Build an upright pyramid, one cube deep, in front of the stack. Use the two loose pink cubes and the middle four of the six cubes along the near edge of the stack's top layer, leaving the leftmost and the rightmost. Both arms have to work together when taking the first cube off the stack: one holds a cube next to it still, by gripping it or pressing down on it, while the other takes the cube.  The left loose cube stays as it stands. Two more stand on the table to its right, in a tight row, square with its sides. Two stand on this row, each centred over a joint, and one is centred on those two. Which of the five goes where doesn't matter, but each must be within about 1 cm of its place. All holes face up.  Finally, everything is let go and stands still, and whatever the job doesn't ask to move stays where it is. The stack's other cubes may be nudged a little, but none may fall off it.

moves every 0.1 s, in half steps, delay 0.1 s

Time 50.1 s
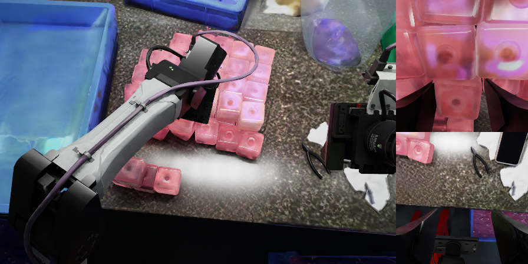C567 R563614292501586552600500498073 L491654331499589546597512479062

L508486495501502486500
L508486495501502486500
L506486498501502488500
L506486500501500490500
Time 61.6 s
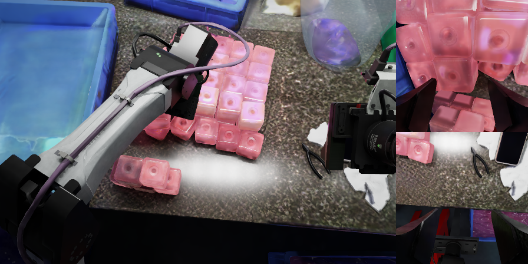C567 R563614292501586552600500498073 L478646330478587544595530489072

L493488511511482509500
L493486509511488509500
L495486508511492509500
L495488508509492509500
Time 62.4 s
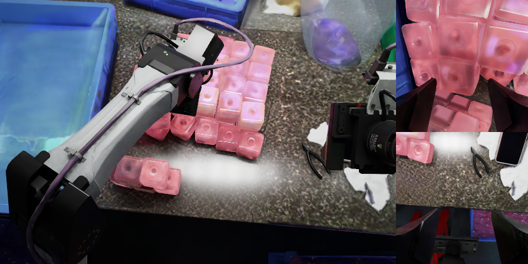C567 R563614292501586552600500498073 L478645332472584547594533497072

L498500500
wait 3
L498506498
L496512494
L498520494
L495526492
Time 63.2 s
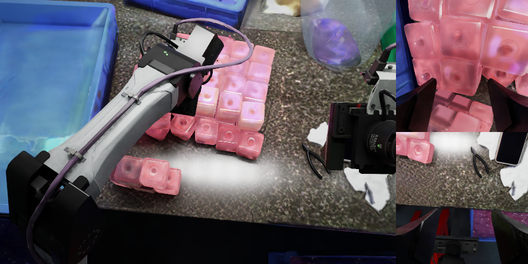C567 R563614292501586552600500498073 L477646331470584546594535497072

L498526496
L500522502
L502520504
L504516504
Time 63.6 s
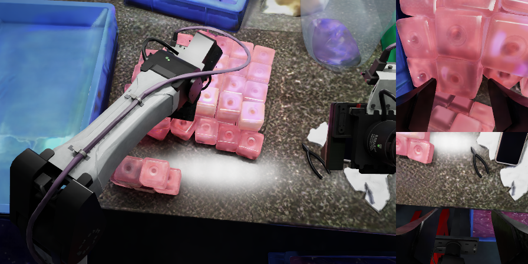C567 R563614292501586552600500498073 L476649330469584545593536497072

L506514504503500490500
L510514501503500484500
L512510499502500468495
L516506497503500452495
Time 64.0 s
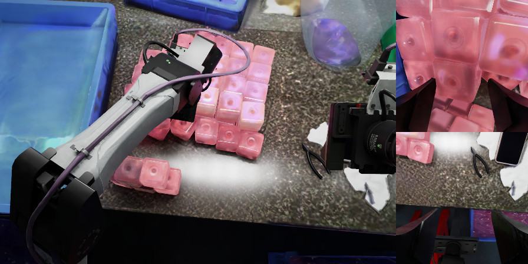C567 R563614292501586552600500498073 L476651330470584545594535497071

L518502497502502444492
L522500499502502442495
L526496502505504454495
L526494504506506466500
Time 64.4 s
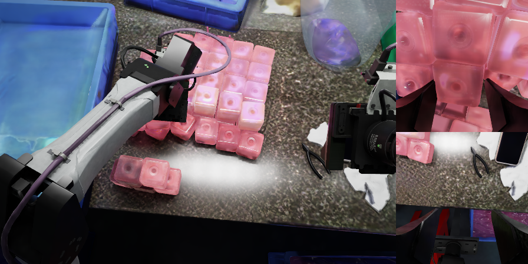C567 R563614292501586552600500498073 L474654329485589543599517499063

L524490504508506475500
L524486504509506479500
L522482503507506482500
L522480503507506482500
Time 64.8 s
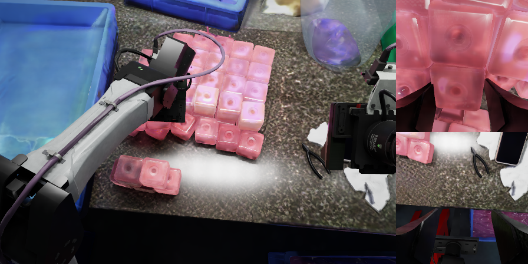C567 R563614292501586552600500498073 L475655329488589543599514499062

L520480503507506482500
L520480503507504484500
L516482501507504486500
L508486501505502492500
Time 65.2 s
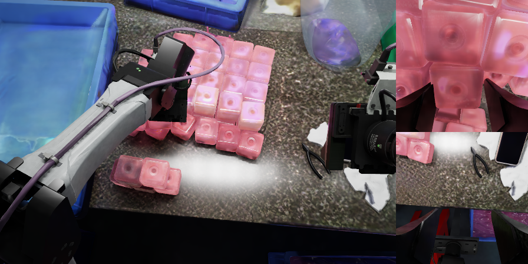C567 R563614292501586552600500498073 L477653329494589545600508498062

L502494502
L498498504
L496502502
hold
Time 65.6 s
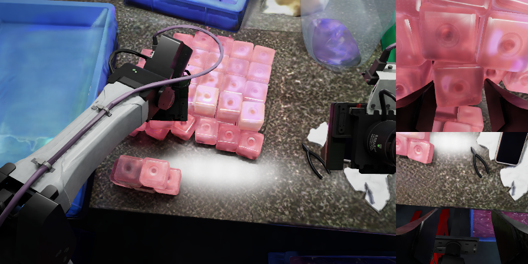C567 R563614292501586552600500498073 L478652330496589546600505497062

hold
hold
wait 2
L498502500498500500475
L498502500498500500475
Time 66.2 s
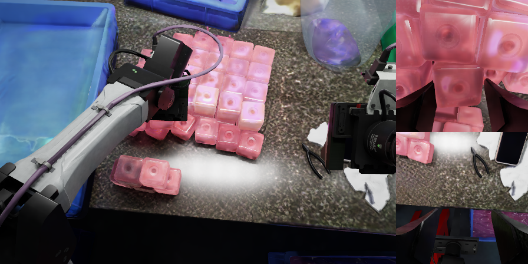C567 R563614292501586552600500498073 L478652330496589546600506498053

L500502498498500500484
L502502498498500500491
L502500498498500500491
L502500498498500500491
L505482492
L511464487
L508444463500504500490
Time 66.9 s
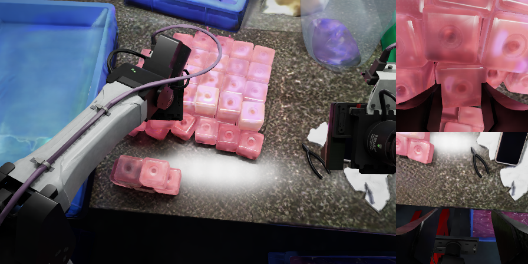C567 R563614292501586552600500498073 L477652329496589545600506498046

L506428441502506498490
L503430418502510496490
L494444402500510496490
L488470407494510498490
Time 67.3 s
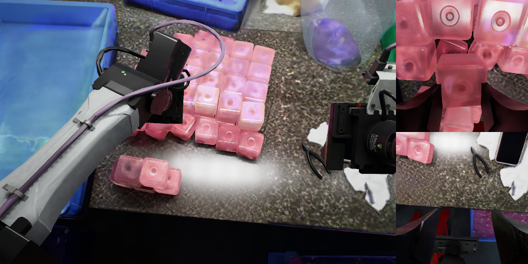C567 R563614292501586552600500498073 L478640321500587549600504494046

L480486409492510501490
L476488409492512499490
L474488414492512499490
L473486424494514498490
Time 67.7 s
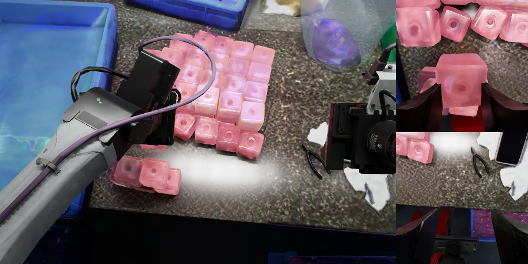C567 R563614292501586552600500498073 L474637308503588547600502490046

L476492435496514500490
L474504442494512502490
L477506449494512502490
L481504461494510500490
